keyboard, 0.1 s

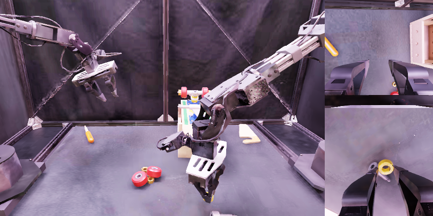R 109 357 395, 3 100 0, 51 -2 86, 22. L -186 212 705, 37 87 33, 93 -35 -12, 35. Camera 409, 0 34 94, 100 0 0

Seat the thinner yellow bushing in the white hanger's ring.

R> x22 L> x1
